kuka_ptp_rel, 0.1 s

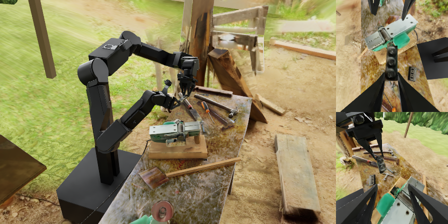R joints -28 28 23 -121 -52 16 69, 399 -74 279, 50 71 -49, 85 -52 11, 68. L joints 56 -34 -48 95 67 -55 -70, 424 65 251, 10 -63 -77, -95 16 -25, 28. Camera 862 -1469 1219, -28 78 -56, 94 34 0

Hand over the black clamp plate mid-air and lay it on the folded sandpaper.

R: PTP_REL {A1 -1.86, A2 -0.13, A3 1.63, A4 1.44, A5 -1.08, A6 3.63, A7 -0.55}
L: PTP_REL {A1 0.05, A2 0.00, A3 -0.07, A4 0.07, A5 -0.13, A6 0.09, A7 -0.08}
L: GRIP(0.0)
